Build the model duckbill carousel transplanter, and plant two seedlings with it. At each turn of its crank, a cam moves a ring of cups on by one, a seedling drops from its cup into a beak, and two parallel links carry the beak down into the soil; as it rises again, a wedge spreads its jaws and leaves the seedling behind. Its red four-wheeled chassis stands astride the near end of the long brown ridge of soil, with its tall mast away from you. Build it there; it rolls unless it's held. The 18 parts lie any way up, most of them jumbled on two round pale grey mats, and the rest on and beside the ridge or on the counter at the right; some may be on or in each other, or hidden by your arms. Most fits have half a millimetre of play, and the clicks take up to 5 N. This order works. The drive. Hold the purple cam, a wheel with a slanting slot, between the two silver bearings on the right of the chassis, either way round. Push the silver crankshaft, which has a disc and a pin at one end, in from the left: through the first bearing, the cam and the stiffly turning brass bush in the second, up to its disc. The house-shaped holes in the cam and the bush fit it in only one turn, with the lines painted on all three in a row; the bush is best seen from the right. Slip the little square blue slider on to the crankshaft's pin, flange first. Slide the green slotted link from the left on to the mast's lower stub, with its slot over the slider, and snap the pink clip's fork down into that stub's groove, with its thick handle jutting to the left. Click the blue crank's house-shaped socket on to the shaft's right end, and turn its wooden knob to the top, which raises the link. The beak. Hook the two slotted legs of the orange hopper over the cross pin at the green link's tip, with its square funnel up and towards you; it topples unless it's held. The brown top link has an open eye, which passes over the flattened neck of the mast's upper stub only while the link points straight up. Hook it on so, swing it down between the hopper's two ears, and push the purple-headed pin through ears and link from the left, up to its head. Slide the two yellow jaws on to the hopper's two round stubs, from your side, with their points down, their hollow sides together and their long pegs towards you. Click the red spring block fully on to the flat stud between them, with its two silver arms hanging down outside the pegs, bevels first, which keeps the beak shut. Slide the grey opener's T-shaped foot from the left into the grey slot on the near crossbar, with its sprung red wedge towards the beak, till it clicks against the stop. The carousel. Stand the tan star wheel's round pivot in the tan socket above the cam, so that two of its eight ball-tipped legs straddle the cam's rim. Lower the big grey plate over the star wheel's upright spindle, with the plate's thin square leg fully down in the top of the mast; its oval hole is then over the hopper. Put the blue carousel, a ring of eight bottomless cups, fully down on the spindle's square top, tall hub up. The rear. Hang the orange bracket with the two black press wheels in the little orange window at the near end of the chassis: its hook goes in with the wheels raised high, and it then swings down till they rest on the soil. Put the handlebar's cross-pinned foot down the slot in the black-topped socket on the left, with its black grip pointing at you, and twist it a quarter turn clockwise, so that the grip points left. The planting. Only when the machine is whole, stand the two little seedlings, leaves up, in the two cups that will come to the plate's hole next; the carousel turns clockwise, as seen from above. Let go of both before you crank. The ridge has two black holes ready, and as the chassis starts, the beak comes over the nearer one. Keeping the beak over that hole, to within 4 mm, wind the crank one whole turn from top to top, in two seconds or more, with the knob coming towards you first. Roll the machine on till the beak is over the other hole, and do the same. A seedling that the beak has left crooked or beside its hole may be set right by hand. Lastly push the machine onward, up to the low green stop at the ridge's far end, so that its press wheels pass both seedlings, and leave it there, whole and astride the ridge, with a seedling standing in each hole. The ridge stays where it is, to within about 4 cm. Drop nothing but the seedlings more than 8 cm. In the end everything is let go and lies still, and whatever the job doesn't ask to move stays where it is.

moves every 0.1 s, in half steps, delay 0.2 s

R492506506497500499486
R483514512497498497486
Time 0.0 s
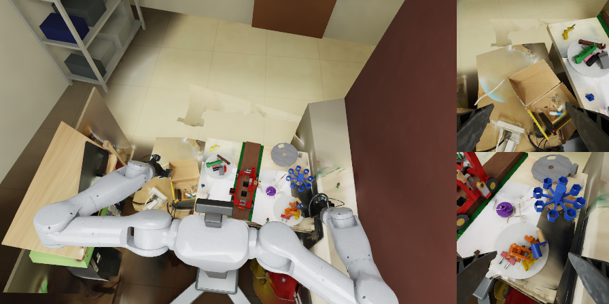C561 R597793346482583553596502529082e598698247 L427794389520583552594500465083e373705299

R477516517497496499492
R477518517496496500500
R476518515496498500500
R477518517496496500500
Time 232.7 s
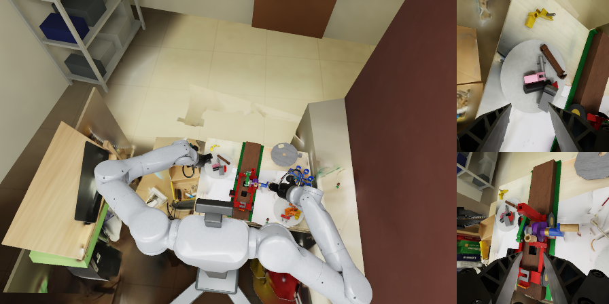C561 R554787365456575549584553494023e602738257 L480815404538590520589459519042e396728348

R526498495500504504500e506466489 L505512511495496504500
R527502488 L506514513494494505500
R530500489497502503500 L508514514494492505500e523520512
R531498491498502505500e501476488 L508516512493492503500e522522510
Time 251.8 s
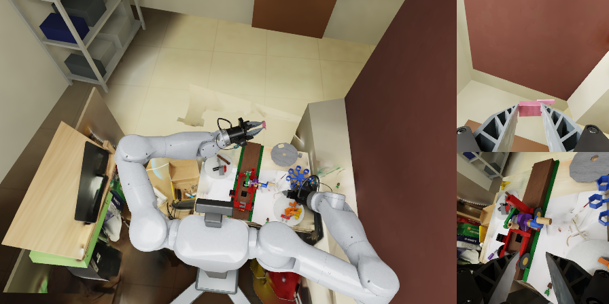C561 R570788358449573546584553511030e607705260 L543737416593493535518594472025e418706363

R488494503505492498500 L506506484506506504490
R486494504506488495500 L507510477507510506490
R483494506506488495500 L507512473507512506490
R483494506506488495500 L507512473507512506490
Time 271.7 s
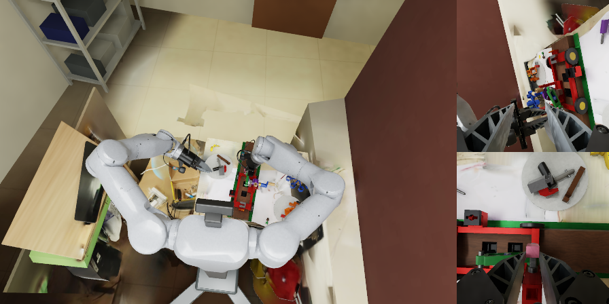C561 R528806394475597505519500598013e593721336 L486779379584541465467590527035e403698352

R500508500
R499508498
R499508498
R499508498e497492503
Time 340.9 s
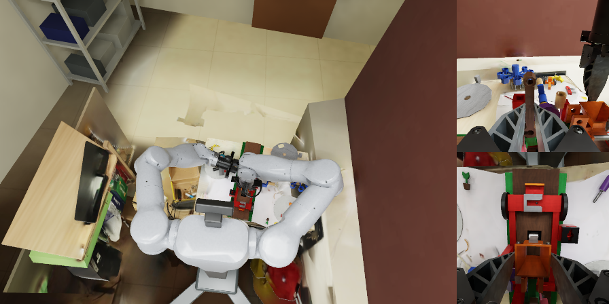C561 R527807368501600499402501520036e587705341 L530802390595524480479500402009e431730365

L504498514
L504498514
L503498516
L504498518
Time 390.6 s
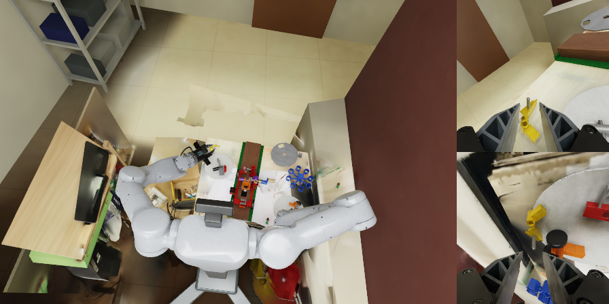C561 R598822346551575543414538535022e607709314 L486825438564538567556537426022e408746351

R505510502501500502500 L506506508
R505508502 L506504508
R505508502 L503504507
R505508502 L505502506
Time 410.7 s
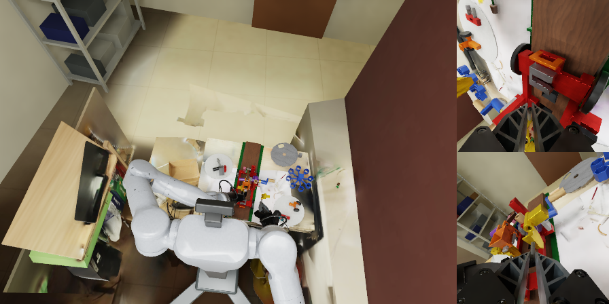C561 R545807353482539590576564488005e560747225 L525817365562568538424563512004e416743356

L502500505
L503500507
L501500508
L502498504
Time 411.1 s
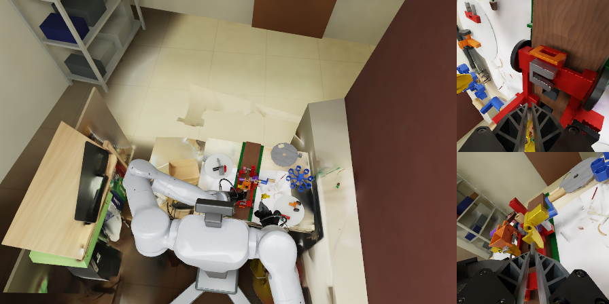C561 R545807353482539590576564488005e560747225 L526817366562568538424563512004e416743356

hold
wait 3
R495494504496494500496 L501500502500500500514
R491490509492488497496 L501500502500500500513
R485478515491482495496 L500500500500500500509
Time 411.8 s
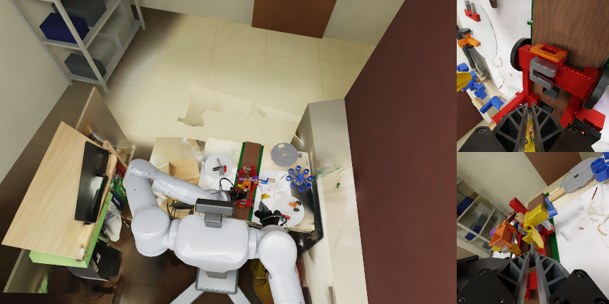C561 R545807353482540590576564487005e561747225 L526817366563568538424563512005e416743357

R482476514489478494496
R486476513491480495496
R488480512494484496496 L496490495
R488484512494486496496 L494480492
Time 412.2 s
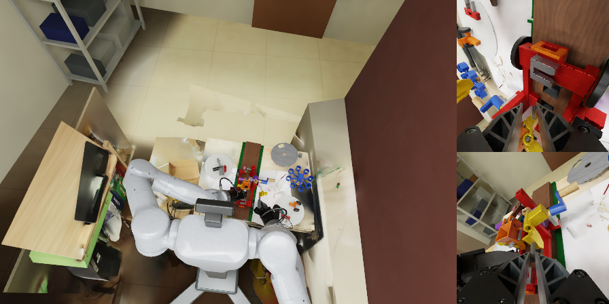C561 R542804355472547584579561491005e567747228 L526817367563568538424564512015e416743357

R488482512494486496496 L492474493
R488482512494486496496 L491470495
R491486509496488495496 L492478497
R493488508497490497496 L492478501500502500500
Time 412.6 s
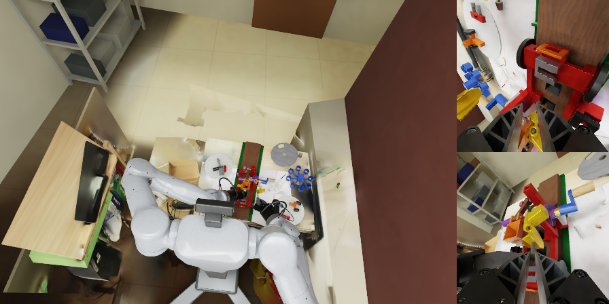C561 R540802357466553578581559496005e572749231 L525813365563568538424563512015e414741357

R492490506495490498496 L489476505
R493488508497490497496 L488470508502504499500
R493486508497490497496 L489470505
R492488506495490498496 L488470508502504499500
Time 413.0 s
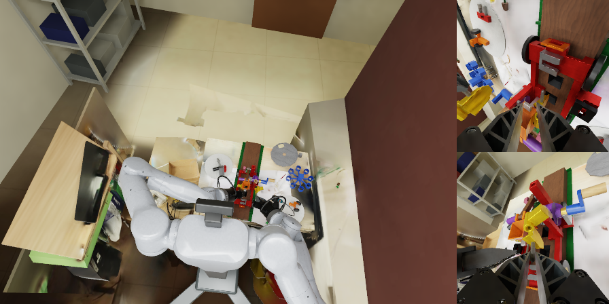C561 R539800358462556573582557499005e576750234 L523808365563568537424563513015e411738356

R493486508497490497496 L489470505503504501500
R493488508497490497496 L488472508503504501500
R490486507495488498496 L490472507504508500500
R489484509494488496496 L490472511506512499500
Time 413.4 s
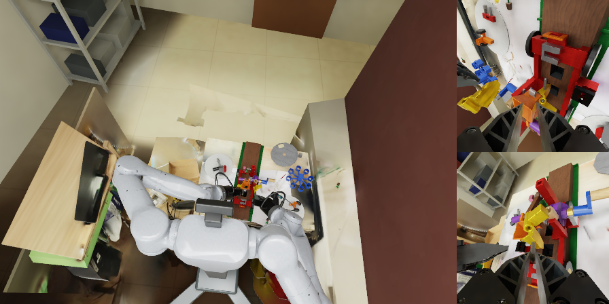C561 R537799359459559569583556502005e579752238 L521803366564568536424563516015e408734356

R490482511494486496496 L492472510504514500500
R488482512494484496496e554490548 L490472513505514502500
R494486511496488495496e560476546 L492474512506512499500
R490484511490480492496 L496468515507520501512
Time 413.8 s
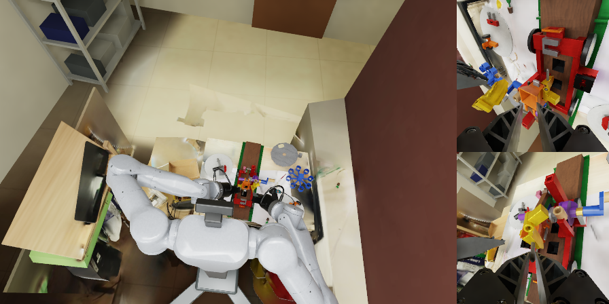C561 R535796360453564561583555506005e584755245 L520798367567567531426562526015e403728354

R482476514485472491496 L497460517509530505512
R480466524487468490496e592448623 L500452529511532506507
R480468524486468489496e599406638 L500454530511530506500
R498486514492480488496 L503460527509526505500
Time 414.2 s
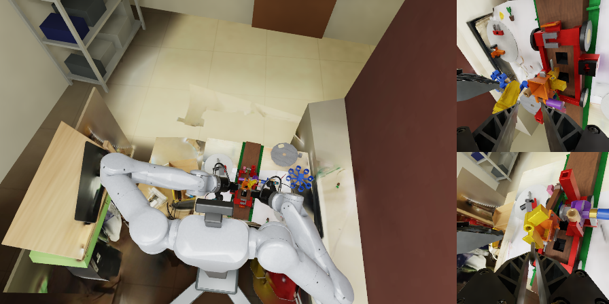C561 R531792362447570547583554513005e596752259 L519791369571568521431559542026e400722353

R509494509500494491496 L504468523507522506500
Re518458516 L504470518505520506500
Re520452515 L503480512503512503500
R501504493 L504480514504512505500
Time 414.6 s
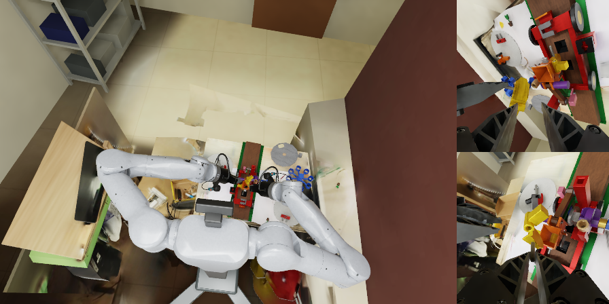C561 R530789365446575539584551519005e607741273 L520784372571570510438554558027e400716353

R498502495 L504480509503520507500
L510472517505520506500
Re512464512 L507482515504512505500
Re513460514 L507484510502512505500
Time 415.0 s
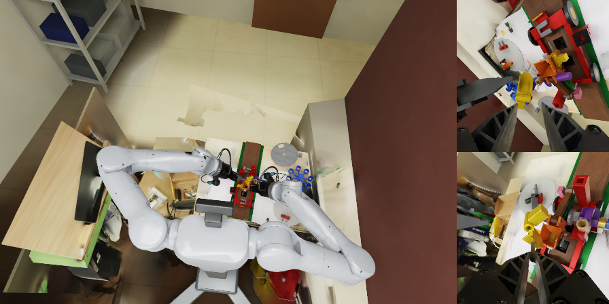C561 R530789364446575538584551519005e609736275 L520780374568573503444550566027e403712355

R503502497 L508486507501514506500
L510480513502514505500
L509484511501514508500
L509488509502510505500
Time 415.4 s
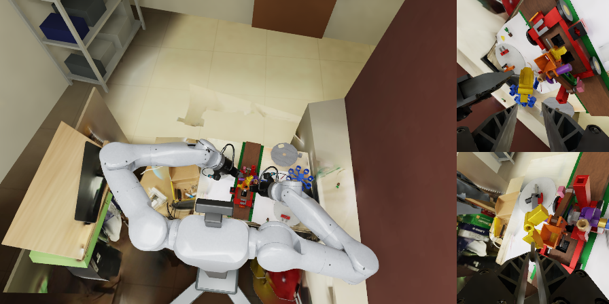C561 R530789364446575538584550519005e610732276 L522777376565576497449547572027e406709357

Re506478508 L511494506501506502500
Re506478508 L512502501499504503500
L512504501502504504500
L511502500502504504500
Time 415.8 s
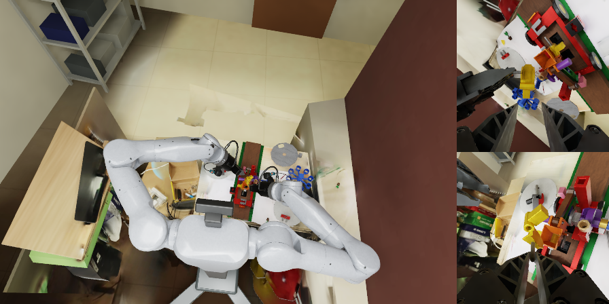C561 R530789364446575538584551519005e611731277 L523775377562578493452545575027e410707359

L510502502501504502500
L508502503501504502500
L507502501e518484505
L509502500499504503500e518480505
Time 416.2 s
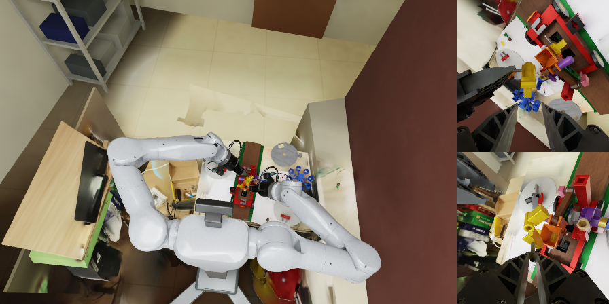C561 R530789364446575538584551519005e611730277 L525776377560579492453544577027e413706360

L505504502
L503504503
L504504500501502502500
L504504500
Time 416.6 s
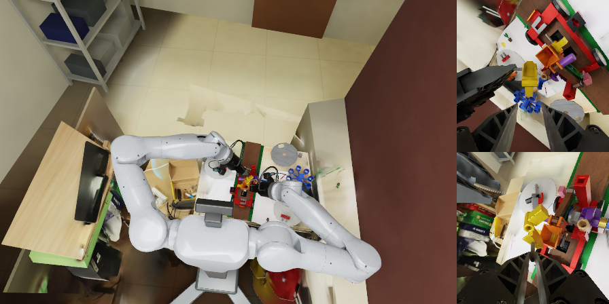C561 R530789364446575538584551519005e611729277 L527776377559580490455543578027e416704361

Re502490505 L504504500499502503500
Re502488505 L504504500e514484502
L504504500501504502500e516482502
L503504503
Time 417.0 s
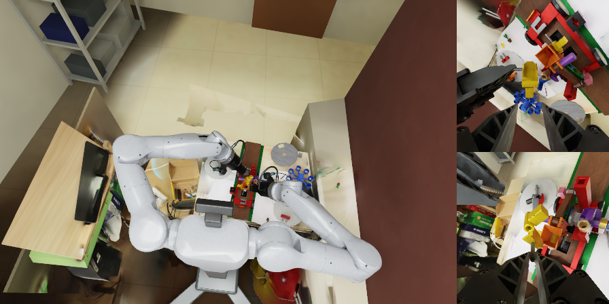C561 R530789364446575538584551519005e611729278 L528776377559580489455543578027e417704362

L503504503
L504504500499502503500
L502504499
hold
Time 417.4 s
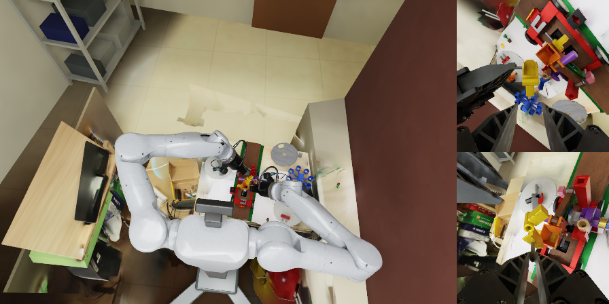C561 R530789364446575538584551519005e611728278 L529776377558581489456542579027e419701362

Le506488499
Le506488499
hold
hold
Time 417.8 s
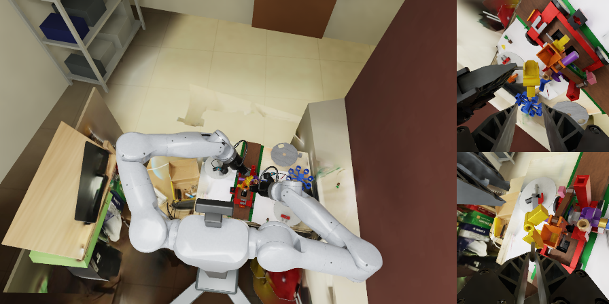C561 R530789364446575538584551519005e611728278 L529777377557581488457542579027e421701363

hold
L504506500
L508512499
L509514496
L507514497497502499500
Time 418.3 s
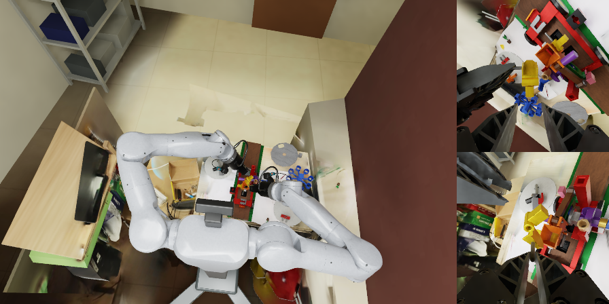C561 R530789364446575538584551519005e611728278 L530777377557581488456542580027e421700363

L506512499
L506512499e512494503
L507510497e514490502
L504508498
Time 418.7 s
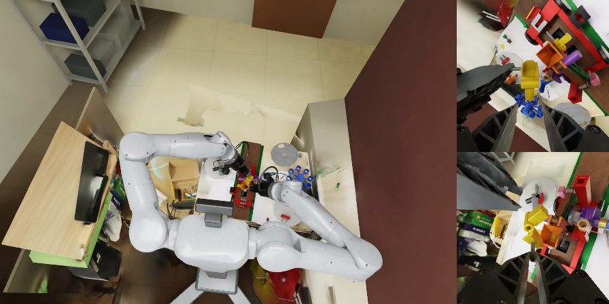C561 R530789364446575538584551519005e611728278 L531780377557581487457543579027e423702364

L504506498
L504504498
L504506498
L504508500
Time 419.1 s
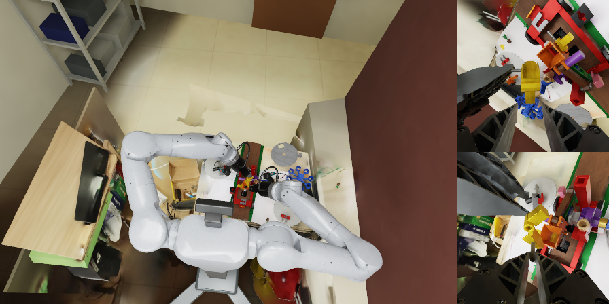C561 R530789364446575538584551519005e611728278 L532781377557581487457543579027e425701364

L504510500
L504508498
L504508498
L504508498
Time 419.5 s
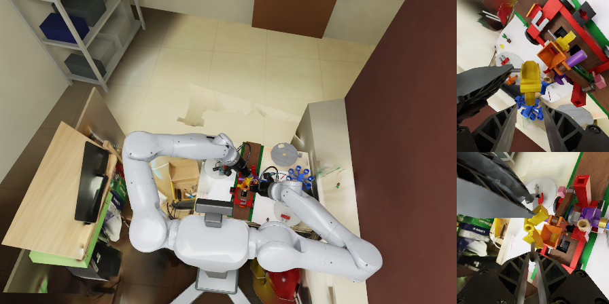C561 R530789364446575538584551519005e611728278 L533782377557581487457543579027e426702364

L505510498
L505508498
L502506499
hold
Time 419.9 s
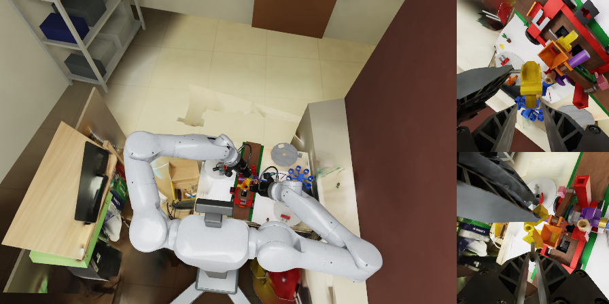C561 R530789364446575538584551519005e611728278 L534784376557581487457543579027e426702365

L500502500500500500473
L500502500500500500473
L500502500500500500486
L500500500498500501490
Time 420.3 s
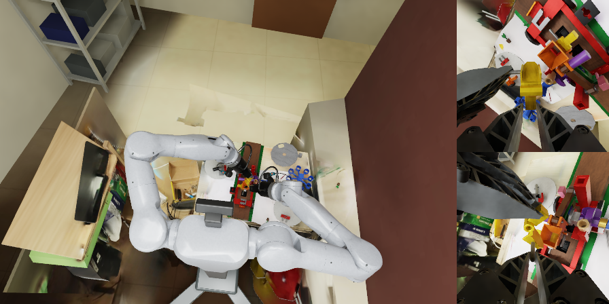C561 R530789364446575538584551519005e611728278 L534784376557581487457543579013e427702365

L500500500500502500490
L500500500500502500490
hold
hold
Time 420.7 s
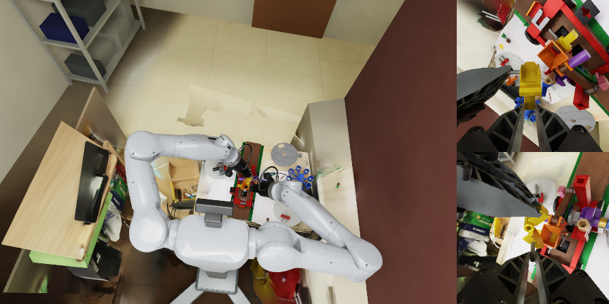C561 R530789364446575538584551519005e611728278 L534784376557581486458543580011e427702365

hold
hold
R500500500500500500514
R500500500500500500512
R500500500500500500509
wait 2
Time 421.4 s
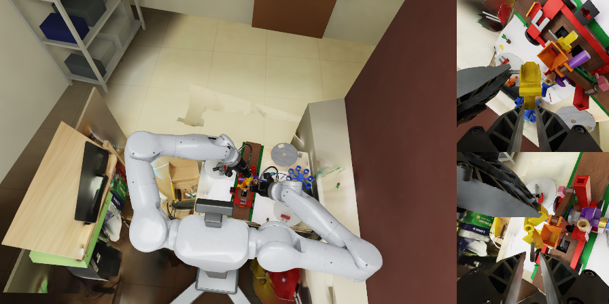C561 R530789364446575538584551519015e611728277 L534784376557581486458543580011e427702365

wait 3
R508488494
R517476488
R525468482
R530462480
R519476489e490504467
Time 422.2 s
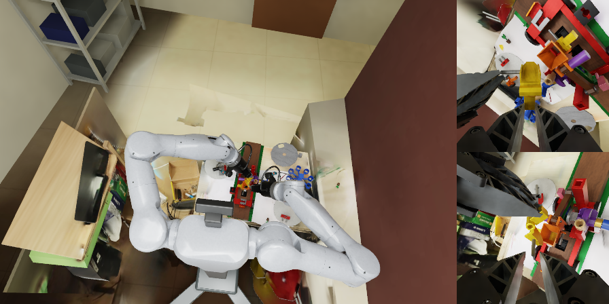C561 R532785363446576537584550520016e610732273 L534784376557581486458543580011e427702365

R507494497e500488489
R502504495
hold
hold
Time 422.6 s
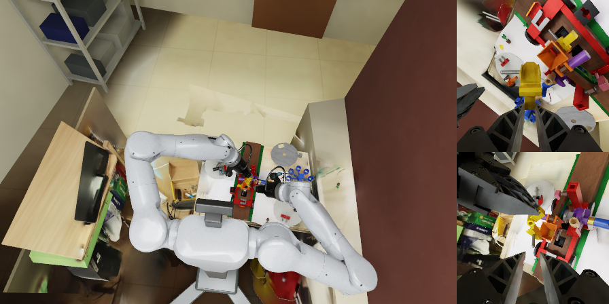C561 R535781361446575538584551519016e607735267 L534784376557581486458543580011e427702365

hold
R500490500 L496500500497494499490
R500478500 L491502500495490498490
R501472502 L485502500495490498490
R501480502e508476503 L487504499497492499490
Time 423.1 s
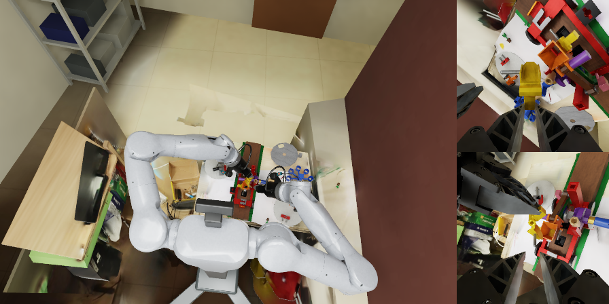C561 R535780361445575537584551519016e608734267 L534784376558580487456545578011e426703365

R503478501e508472503 L488504499497490499490
R500478496 L486504498495488498490
R502474499 L482504499493488499490
R500472500 L482504499493488499490
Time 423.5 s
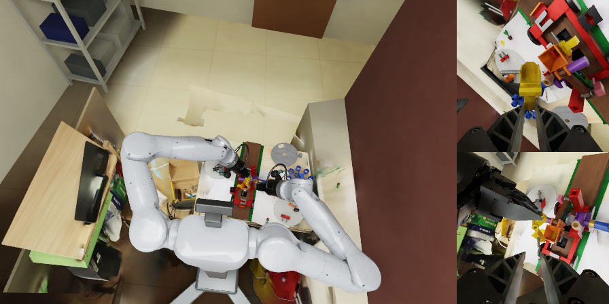C561 R535775361445575538584551519016e609731268 L532784376560579489452547574011e423703364

R501472502 L485504500495488498490
R501480502 L488504499497492499490
R503490501e504482500 L481506497493486499490
Re504482498 L473506499489476496490
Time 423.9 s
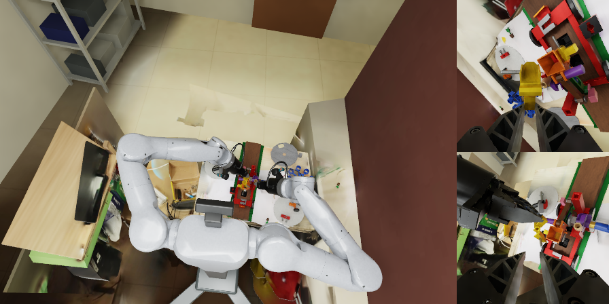C561 R535770361446575537584551519016e609730268 L530784377562578491447551568011e419704363

R501504497 L471506500490478498490
L472506497490478498490
L471506500489474496490
L472508497489480496490
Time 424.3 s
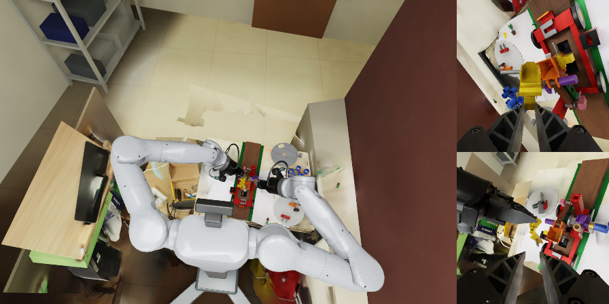C561 R536769360446575537584551519016e609727268 L526785377565576495439556556011e414705361

L473506499489480496490
L470506500489474496490
Re503486501 L473506499490478498490
Re503484501 L474506496490480498490
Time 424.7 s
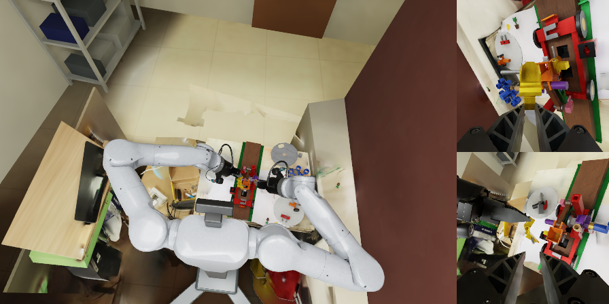C561 R536769361446575538584551519016e609727268 L521785378568574501433561541011e408706358

R499504498 L471506500489476496490
L472506497489480496490
L472506497489478496490
L471506498489474496490
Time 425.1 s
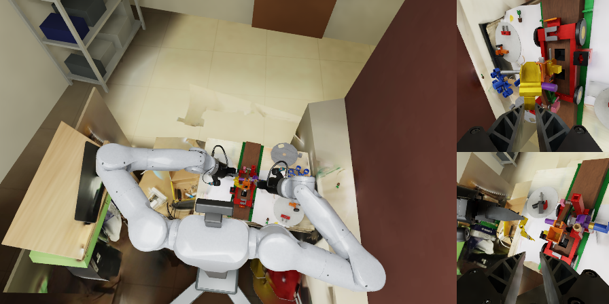C561 R535769360446575537584551519016e610726268 L516786378569572507429565526011e402708354

L473508494490480498490
L474506496490480498490
L471506500489474496490
L474506496489478496490
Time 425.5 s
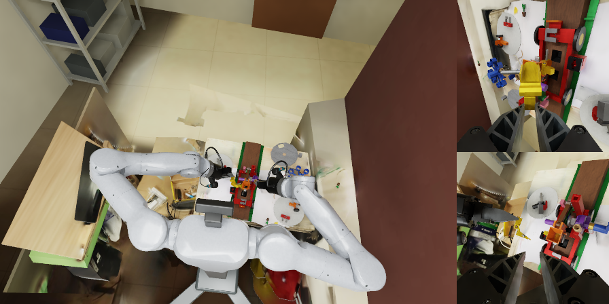C561 R535769361446575538584551519016e610725268 L511787378569571514428569510011e397710350

L473506494488480497490
Re502486499 L471506498488476497490
Re502486499 L475506498490478498490
R503506497 L474506496489478496490
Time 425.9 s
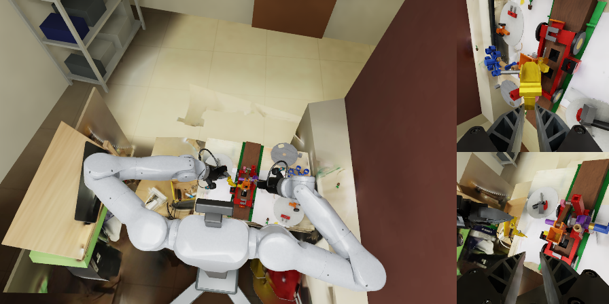C561 R535768361446575538584551520016e610725269 L506787378569570520430571493011e392712346

L472506497489476496490
L474506496489480496490
L478504495492482497490
L477504497492480497490
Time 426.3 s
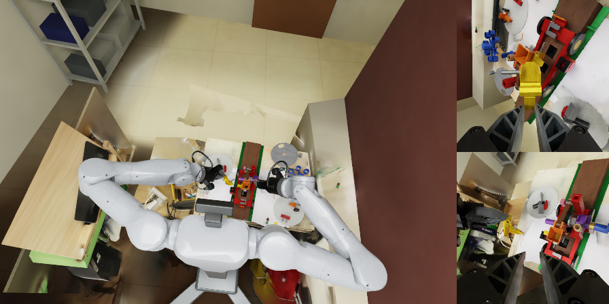C561 R535769361446575538584551519016e610724268 L500788379567570526434572477011e388713342

L480506494491482495490
L483504497492486497490
L485504496493488499490
Re503488501 L486504498495488498490
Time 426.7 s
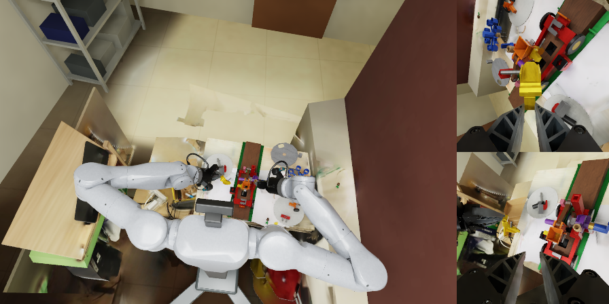C561 R536769361446575538584551519016e610724268 L496789379565569531440572465011e386714338

Re503486501 L486502498495488498490
R499504498 L486502498495488498490
L488502497495490498490
L489502496495492498490
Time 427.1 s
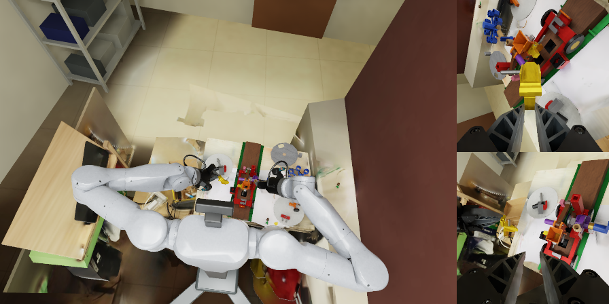C561 R536769360446575537584551519016e610722268 L494789379563570534444571457011e384715336

L492500497497494497490
L495500498497494499490
L493502499497492499490
L495500498497494499490
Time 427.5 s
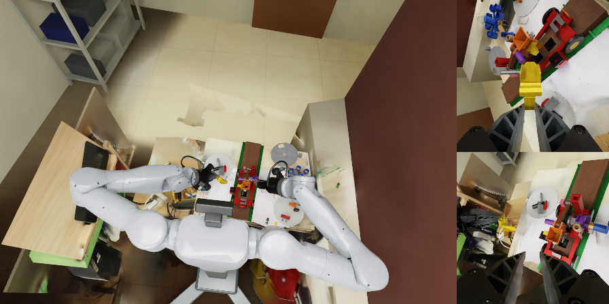C561 R536769361446575538584551519016e610722268 L492790379562570536448571452011e383715334

L494500496496494500490
L495500498497494499490
L495500498497496499490
L494502496497496499490
